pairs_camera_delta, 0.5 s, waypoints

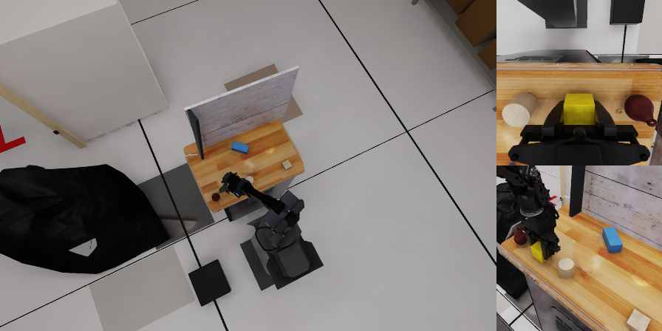R -59 84 1150, -3 27 96, -90 41 -14, 33. Camera 1151, 2 -28 -96

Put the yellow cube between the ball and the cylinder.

position x=+1 y=+3 z=+3 rotation rx=-0.1 ry=+0.4 rz=-0.5 grip=-33
